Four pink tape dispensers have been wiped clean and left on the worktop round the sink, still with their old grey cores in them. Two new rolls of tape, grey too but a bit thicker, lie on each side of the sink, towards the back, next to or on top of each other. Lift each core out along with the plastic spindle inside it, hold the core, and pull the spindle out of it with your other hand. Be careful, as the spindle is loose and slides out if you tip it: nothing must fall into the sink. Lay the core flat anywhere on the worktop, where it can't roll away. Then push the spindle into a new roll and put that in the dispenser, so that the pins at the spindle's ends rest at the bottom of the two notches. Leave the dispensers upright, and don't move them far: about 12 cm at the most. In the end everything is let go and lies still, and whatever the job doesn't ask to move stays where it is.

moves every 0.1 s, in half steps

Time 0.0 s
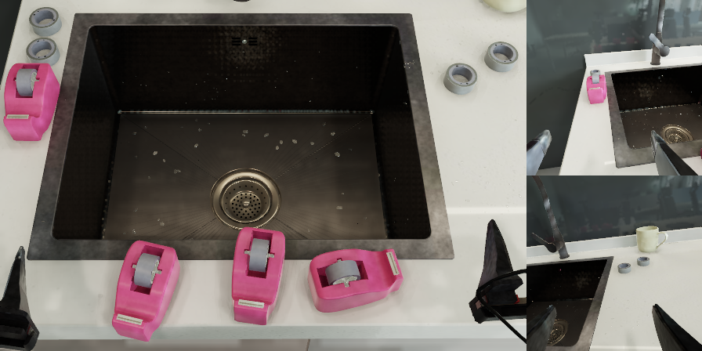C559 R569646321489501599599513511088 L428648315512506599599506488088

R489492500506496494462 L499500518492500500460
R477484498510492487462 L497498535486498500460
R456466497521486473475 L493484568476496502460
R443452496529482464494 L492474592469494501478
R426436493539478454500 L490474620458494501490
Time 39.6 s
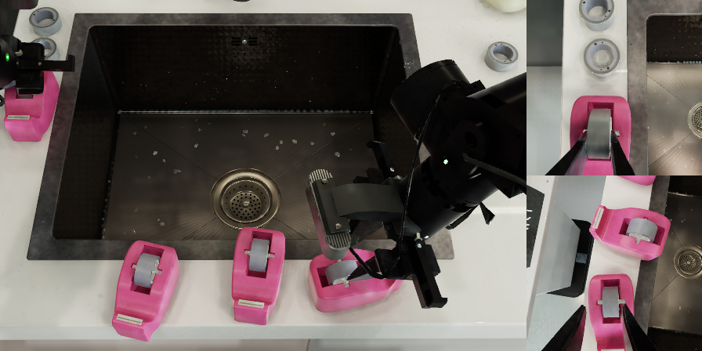C559 R523653314452587489480502598035 L423661379500587548600500500025

R499534507 L500502500500500500512
R499538504
R499534501 L500484500
R497528503 L500466500
R499516501 L519452480513514507500
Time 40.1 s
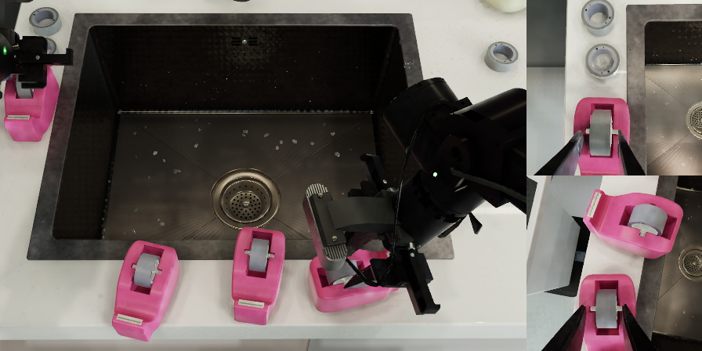C559 R523660314452587488479502598035 L424659379500587549600500499032

R499508501 L540452458527526515500
L565450443546542522500
L574448443559550526500
L575452442564552528518
L575450442566554530518
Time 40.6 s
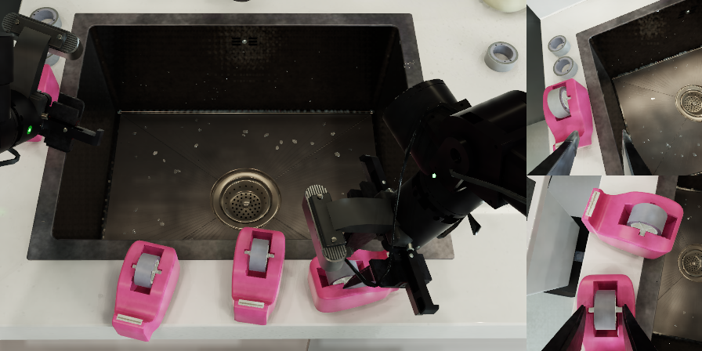C559 R523661315452587488479502598035 L439651362510566574592522468043

L576448440566554530511
L578448439564554528500
L581450436566554527500
L583450433566554527500
L583448430566554527500
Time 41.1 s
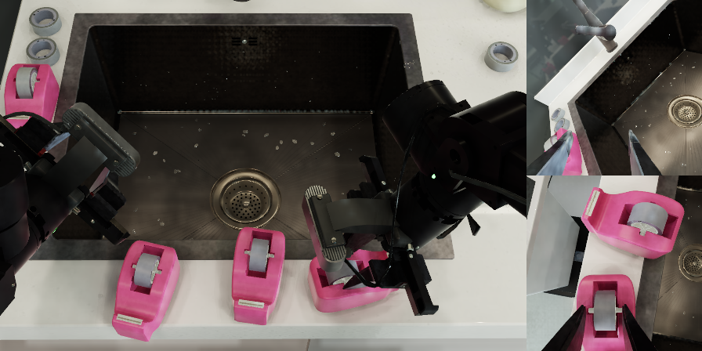C559 R523661315452587488479502598035 L458644345536531588566559453049

L583448427566554527500
L582452426564554528500
L583454425564554528500
L583454422563554527500
L583456419563554527500
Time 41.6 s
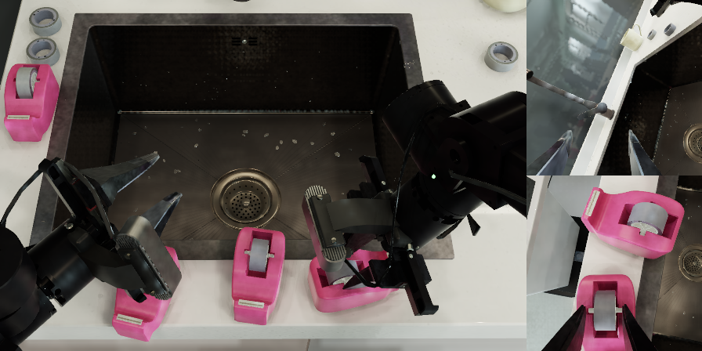C559 R523661314452587488479502598035 L477636327568504573531589466049

L575460425559550523500
L566468431554544521500
L547478448540532516500
L533484462530524512500
L517490483516512507500
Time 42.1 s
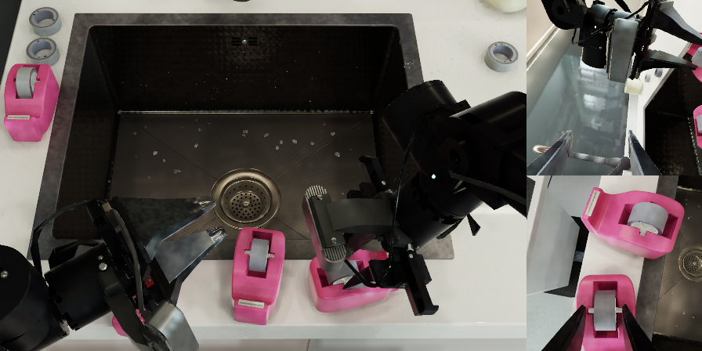C559 R523661314452587488479502598035 L489631315586495550512599490049

L507490493509504503500
L501494499
L501496499
L501496501
hold
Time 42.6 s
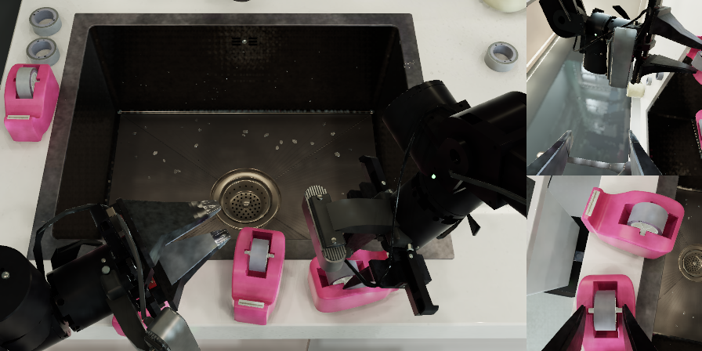C559 R523661314452587488479502598035 L490630314587494549511599492049

hold
hold
hold
R500500500500498500473
R500500500500498500473
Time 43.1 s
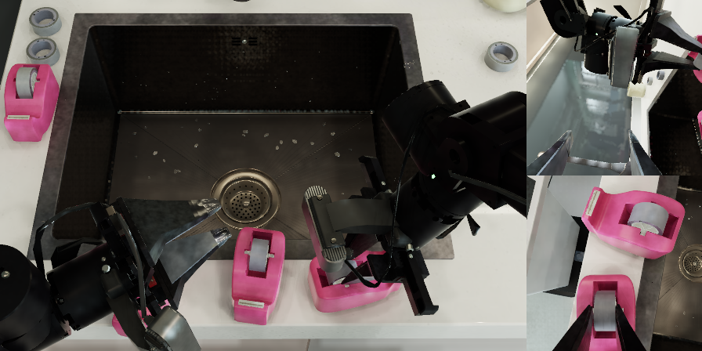C559 R523661314452587487478502598021 L490630314587494549511599492049

R500500500500500500485
R501500501501500499491
R501500501501500499491
R501500501501500499491
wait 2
R501488501
R501478501
R497456500500504503490
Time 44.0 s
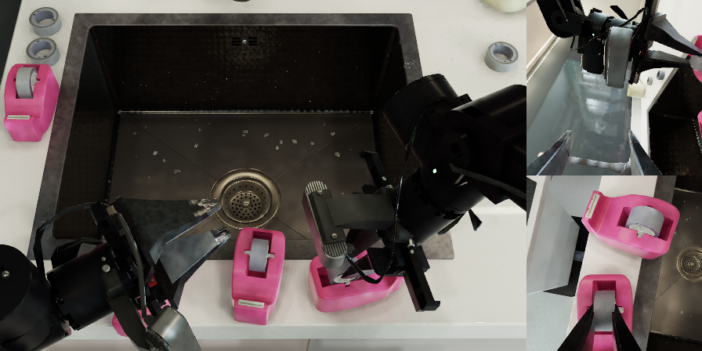C559 R523658315452587488478502598018 L490630314587494549511599492049

R494442497499506504490
R473432499496522521490
R455432498492538537490
R438430501494550550490
R431428509497556552490
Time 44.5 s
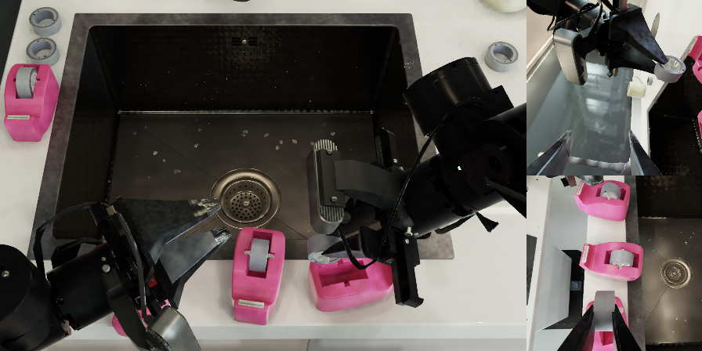C559 R515645315434575502503500600018 L490630314587494549511599492049

R430426513504558554490
R430424516510558556490
R441432518512554548490
R451436522514548541490
R465450519509536531490
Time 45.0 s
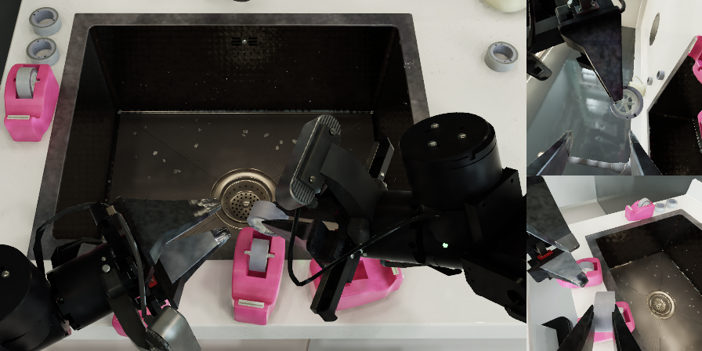C559 R502632317420549536540499592018 L490630314587494549511599492049

R475460518506528525490
R486474512505516515490
R495484509503508508490
R497490506503504506490
R499490504
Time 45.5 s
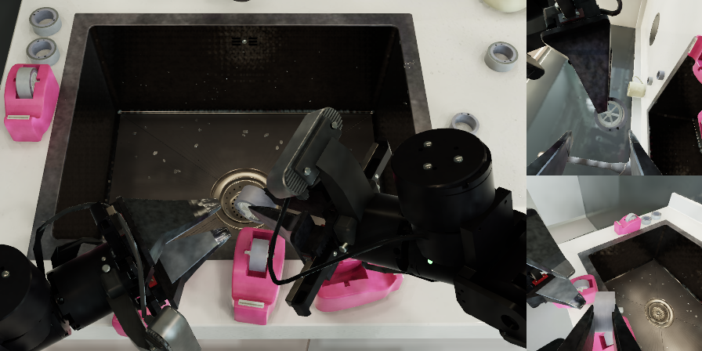C559 R500629318421543543548501588018 L490630314587494549511599492049

R499490504
R499490504
R497492503
R499496501
hold
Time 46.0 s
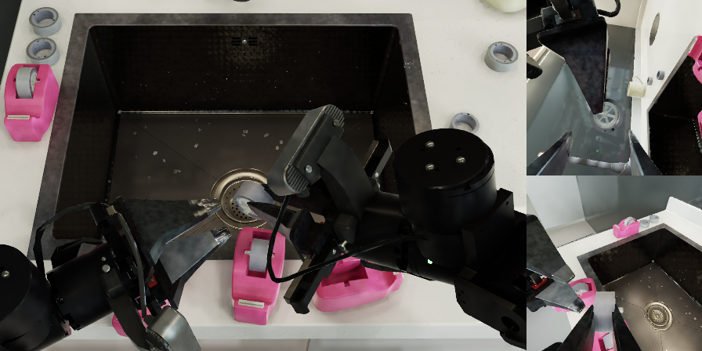C559 R500628318420541545549500587018 L490630314587494549511599492049

hold
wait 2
L509502508
L517502519
L529500525
L537494527
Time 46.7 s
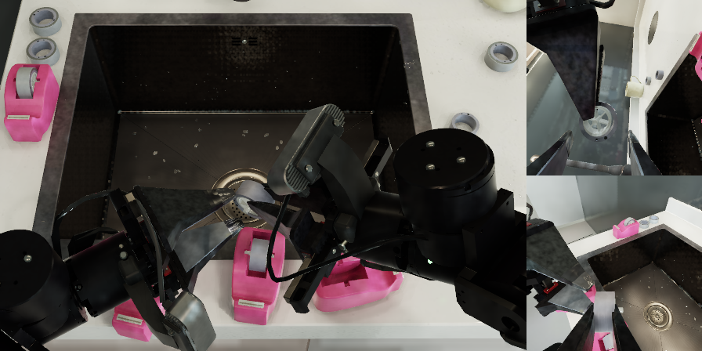C559 R500628319420541545549500587018 L494631318587496549510599491049

L533494523
L526492516
L513492507
L504494501
L501496499501502499475
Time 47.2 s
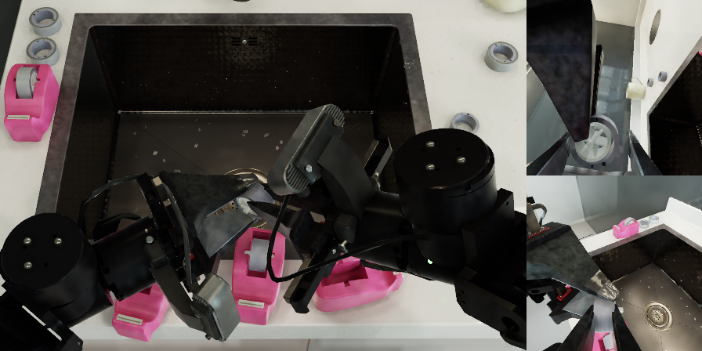C559 R500628318420541545549500587018 L498630321587495549510599492045

L501496499501502499475
L501496499501500499485
L501498499500500500491
L501498499500500500491
L501500499500502500491
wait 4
R500500500500500500514
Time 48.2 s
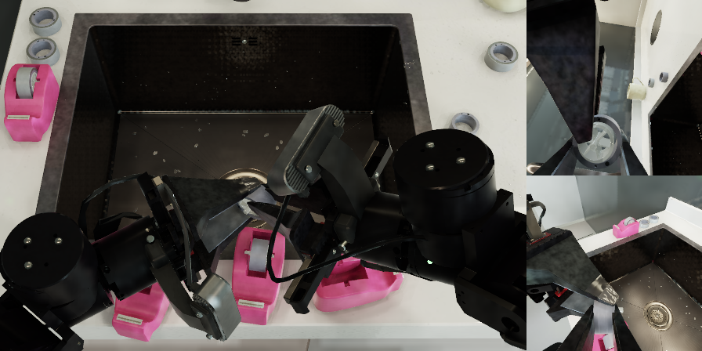C559 R500628318420541545549500587019 L498630321587495549511599492034

R500500500500500500513
R500500500500500500510
hold
hold
hold
R513494493
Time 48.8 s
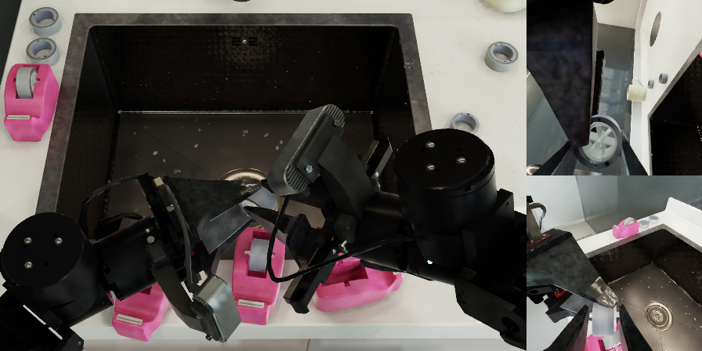C559 R500628318420540545549500587030 L499630321587495548511599492034

R525488485
R528494488473498508500
R524506495445498517500
R514514500423498526500
R506516503413496530500
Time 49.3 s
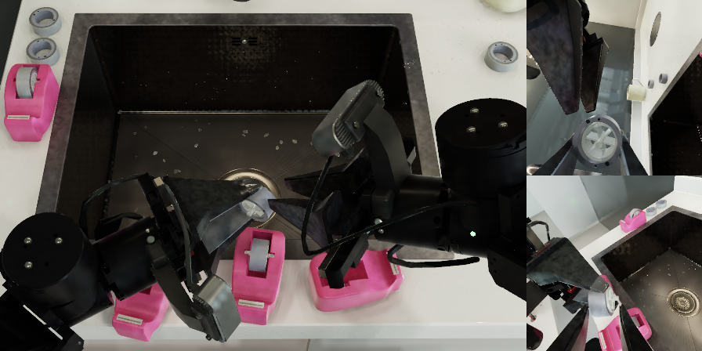C559 R505626318415542533548534581030 L499630321587495548511599492034

R502516504410496530500
R500512503410496533500
R500508503410496533500
R499506504412496535500
R499504507412496535488
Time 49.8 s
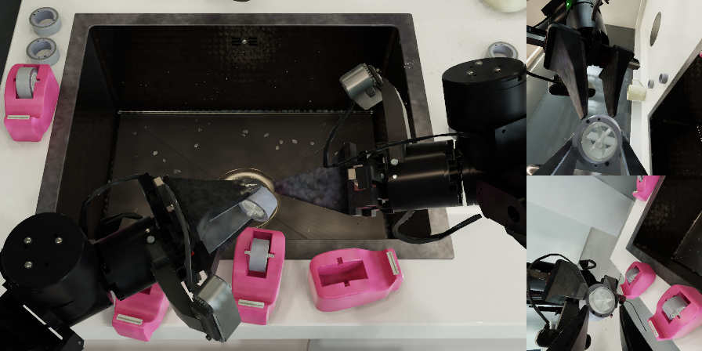C559 R505629321405532506532587537028 L499630321587495548511599492034

R500504508412496535488
R502504507423496529493
R500500506437496525500
R500498500464498515500
R501498499483498506500
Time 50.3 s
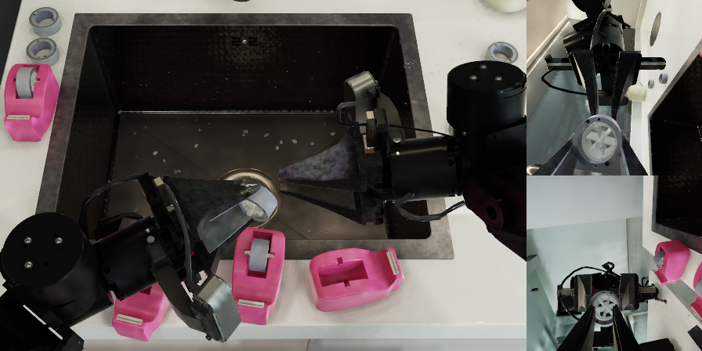C559 R505630323401514496514599493019 L499630321587495548511599492034

hold
hold
hold
R496502496
R489502495
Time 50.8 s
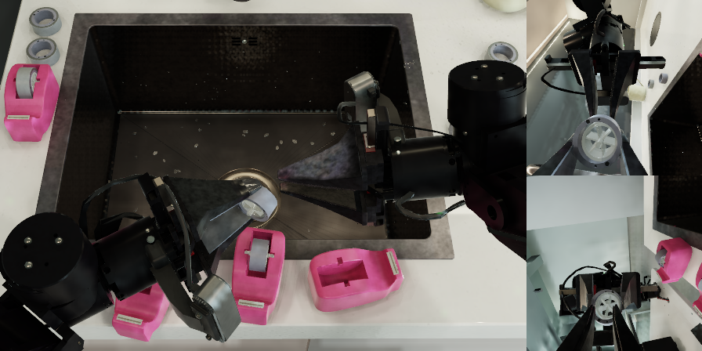C559 R505630323401513495513599491019 L499630321587495548511599492034

R484502496
R482506499
R483508500
R483508500
R484506502
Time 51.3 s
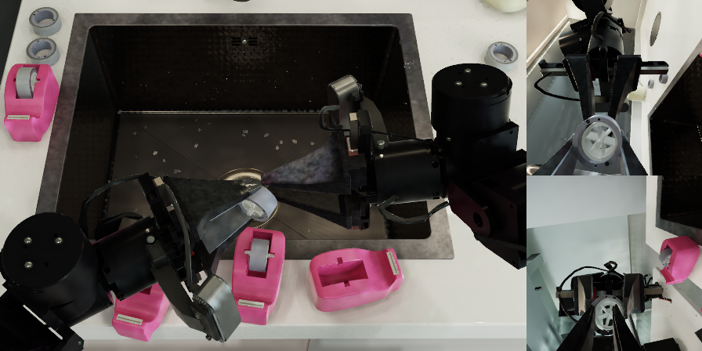C559 R501630322401513494513599491019 L499630321587495548511599492034

R484506502
R489506503
R494506503
R499506504
R500504503
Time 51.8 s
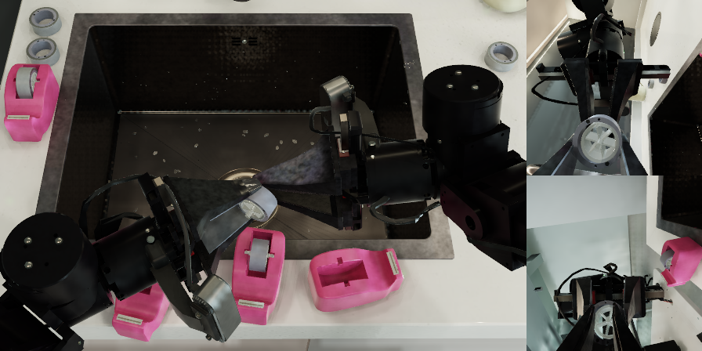C559 R499630322401513494513599491019 L499630321587495548511599492034

R500504503500502500481
R500506503500502500481
R499504501500502500493
hold
hold
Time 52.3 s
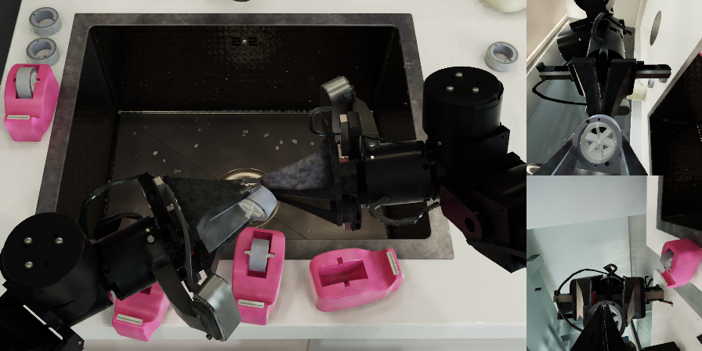C559 R499631322401512495513599491004 L499630321587495549511599492034

hold
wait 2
R504500510
R510500518
R515500525
R518500528
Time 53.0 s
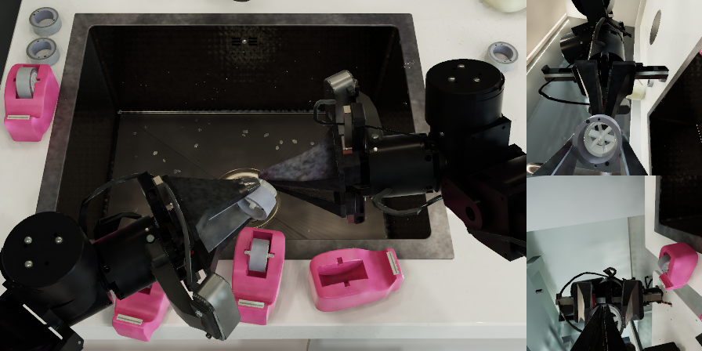C559 R501631325401513495513599490004 L498630321587495549510599492034

R516498527
R515498522
R509494511
R504492501503496503498
R501490496503494503498
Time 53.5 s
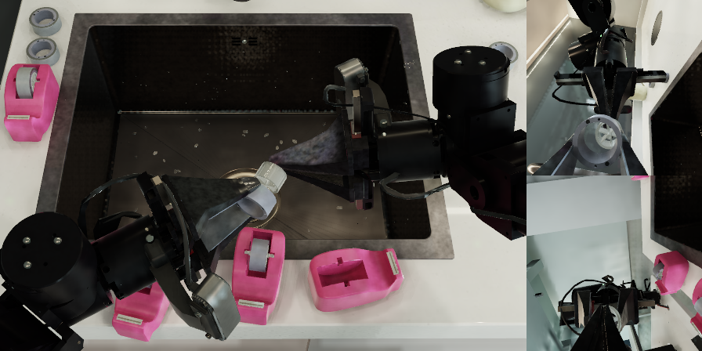C559 R503632330401514497514598489004 L498630321587494549511599492034

R501492496503494503498
R501490496
R501492496
R501494496
R501496499
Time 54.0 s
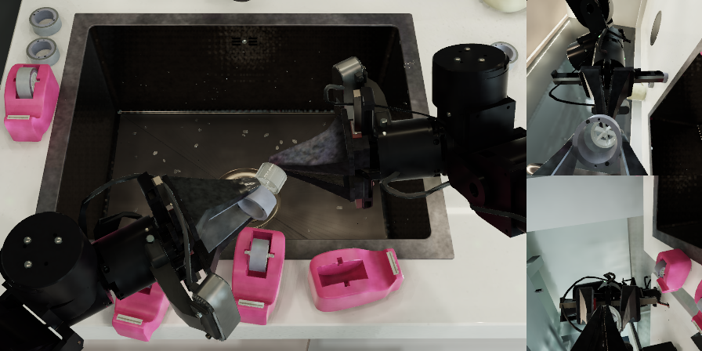C559 R503631329401513495513599491004 L498630321587495549511599492034

hold
hold
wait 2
L483502492
L469502484
L446510496483486492490
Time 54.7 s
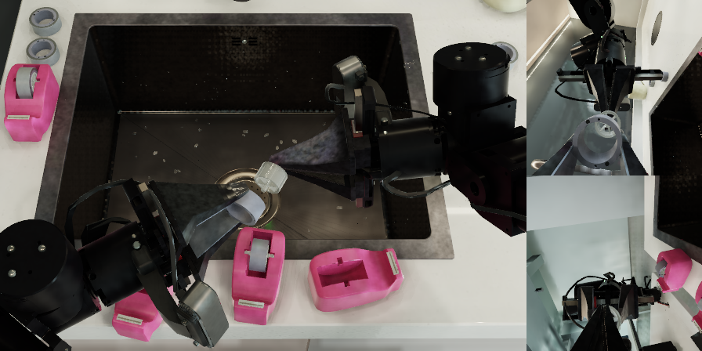C559 R503631329401513494513599491004 L495630319587494550512599491034

L431516511467472485490
L419522533454456478490
L415526543444450474490
L412530549440446473490
L411532547439446472490
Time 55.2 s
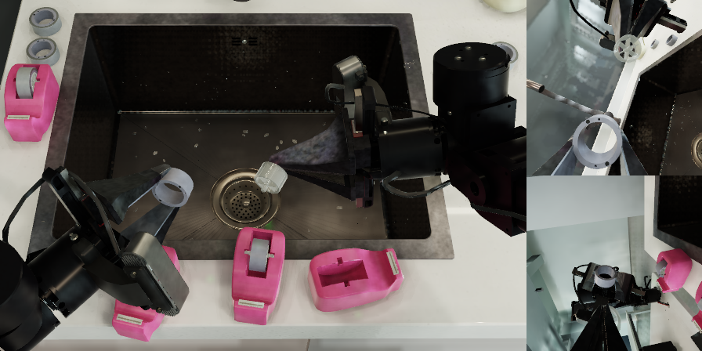C559 R503631329401513494513599491004 L476633326564504577536587466034

L411536547439446472490
L410536544440446470490
L410542542439446472490
L410546542439446472490
L412550540440446470490
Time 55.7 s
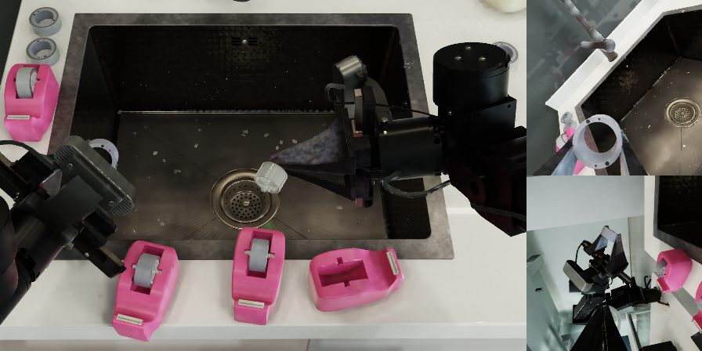C559 R503631329401513494513599491004 L456640337531532590570556456034

L412556537440446470490
L412560535440446470490
L413562533441446472490
L414564532441446472490
L416564530441446472490
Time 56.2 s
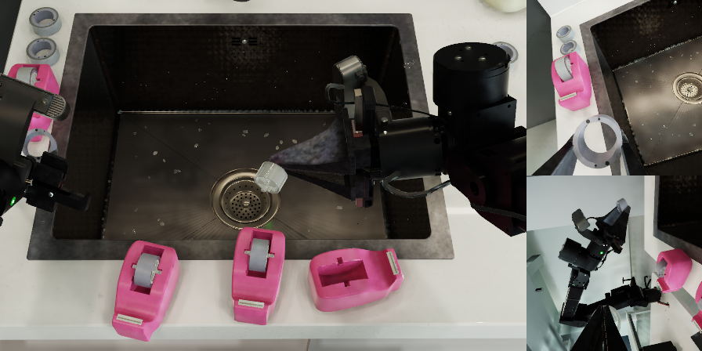C559 R503631329401513494513599491004 L435652347504567574595521476034

L420570529443450470490
L426574526444452472490
L451578514461466480490
L473574502476480488490
L493558496489492495490
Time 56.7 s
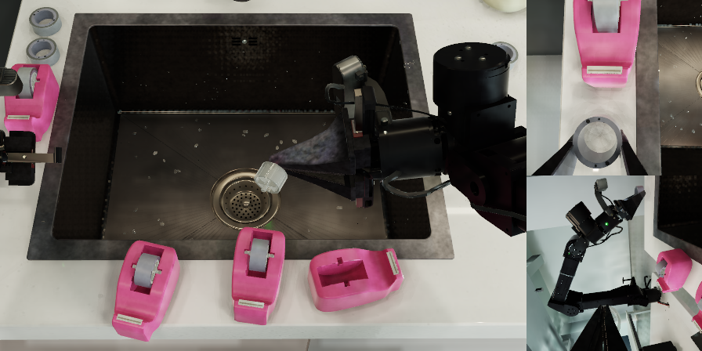C559 R503631329401513494513599491004 L422668352498587550600502501034

L499542499
L499522501
L499510501
L499504501500502500515
L499506499499502499515
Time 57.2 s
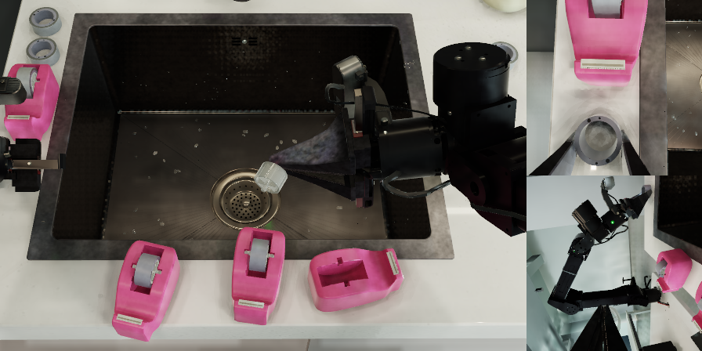C559 R503631329401513494513599491004 L422671352498587549600501502041

L499506499499500499511
L499506499
L500504497
hold
hold
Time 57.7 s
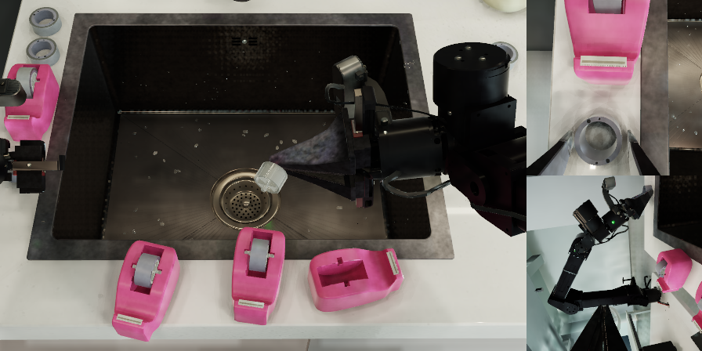C559 R503631329401513494513599491004 L422672352499587549600500502048

L499486499
L500470497
L500448511
L501432528503500500500
L499432562506502500500
